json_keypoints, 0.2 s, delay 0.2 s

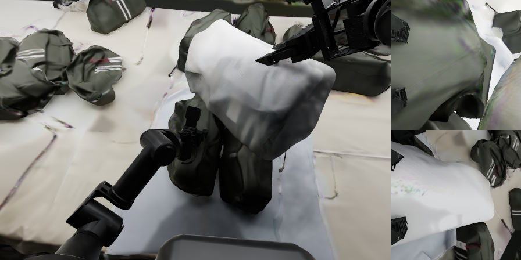R 628 -107 567, 44 51 -74, 75 -66 0, 45. L 571 74 208, 70 -11 -71, -15 -99 0, 46. Camera 143 36 957, 49 6 -87, 11 -99 0
{"right": {"points": [575.2, -167.6, 655.4, 604.0, -85.4, 566.8, 652.7, -128.1, 566.6]}, "left": {"points": [487.1, 87.4, 292.6, 565.6, 41.6, 207.7, 575.7, 106.5, 207.4]}}

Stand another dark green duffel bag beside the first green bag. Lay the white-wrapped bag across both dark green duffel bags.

{"right": {"points": [575.4, -168.7, 654.2, 620.8, -101.4, 565.3, 635.9, -114.6, 565.3]}, "left": {"points": [486.1, 85.0, 292.5, 567.7, 61.2, 207.2, 571.0, 81.3, 207.2]}}
